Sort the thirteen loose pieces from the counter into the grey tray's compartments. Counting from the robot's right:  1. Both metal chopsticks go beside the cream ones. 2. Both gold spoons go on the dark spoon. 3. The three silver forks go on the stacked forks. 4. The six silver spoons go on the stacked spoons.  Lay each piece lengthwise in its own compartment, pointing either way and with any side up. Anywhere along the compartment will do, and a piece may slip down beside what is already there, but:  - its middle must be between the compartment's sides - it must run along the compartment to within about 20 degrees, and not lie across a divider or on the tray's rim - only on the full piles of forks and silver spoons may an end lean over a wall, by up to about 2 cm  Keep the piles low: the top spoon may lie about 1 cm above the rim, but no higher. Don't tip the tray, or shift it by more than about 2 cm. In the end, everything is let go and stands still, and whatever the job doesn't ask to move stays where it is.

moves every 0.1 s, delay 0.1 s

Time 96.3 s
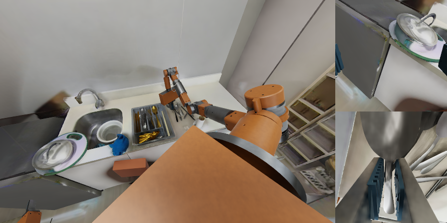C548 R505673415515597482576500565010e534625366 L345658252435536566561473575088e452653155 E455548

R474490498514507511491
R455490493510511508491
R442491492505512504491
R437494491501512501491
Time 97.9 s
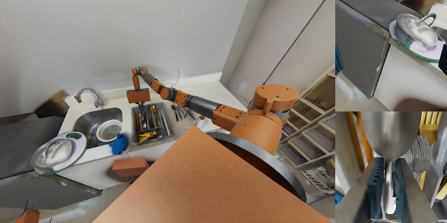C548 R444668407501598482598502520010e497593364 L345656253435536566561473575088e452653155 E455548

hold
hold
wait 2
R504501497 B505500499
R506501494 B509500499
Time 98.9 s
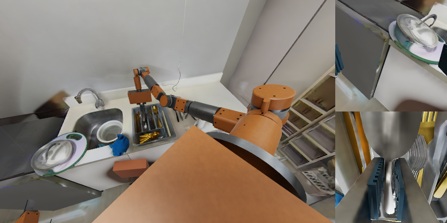C548 R451664404501598482598502519010e500598357 L348653252435536567561473574088e454651154 E455548

R507502493 B517500500
R507501493 B516500500
R504501496 B512501500
R500502499 B507501500
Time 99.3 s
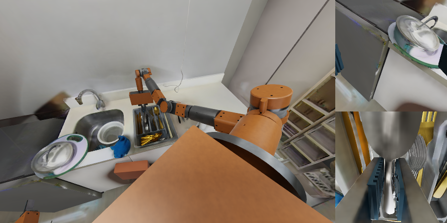C547 R453660400501598482598502518010e499599352 L347648252436536567562473574088e452646153 E455548

hold
hold
hold
hold
R499506500498500498514
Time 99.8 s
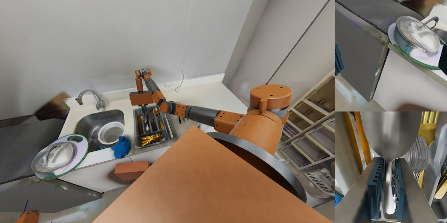C547 R454661399501598482598502518010e499599352 L347648252436536567562473574088e452646153 E455548

R497513500495499497507
R496517499493499497500
R497518500494500498500
R500513501497500499500
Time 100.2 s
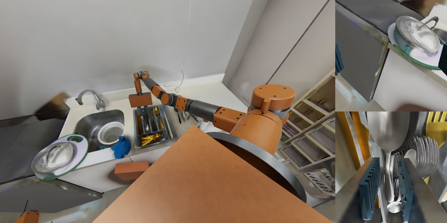C547 R452667399505597475598500519017e501591359 L347648252436536567562473574088e452646153 E455548

R502510500
R500505501
R500501500
hold
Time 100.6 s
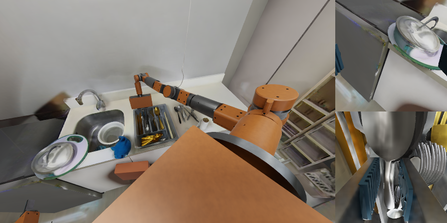C547 R452670399505596474598500520017e503587363 L347648252436536567562473574088e452646153 E455548

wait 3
R500490500505500501500
R500480501510500502500
R509469500518500504500e489558439
R521461498523500505500
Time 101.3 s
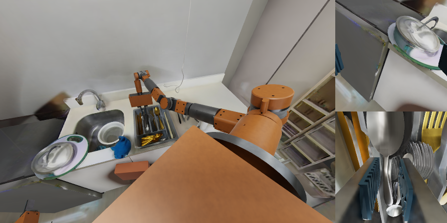C547 R453663401503599485598500519017e500598352 L347648252435536567562473574088e452646153 E455548

R539477499515500504500
R555500498503500501500
R560507499
R560507499
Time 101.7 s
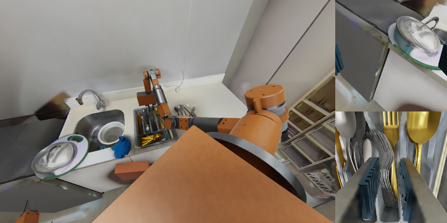C547 R474663401500600500598500521017e509624341 L352656252434536566561473575088e458653155 E455548

R560506500
R559507499
R560507499501500500511
R560506499500500500511
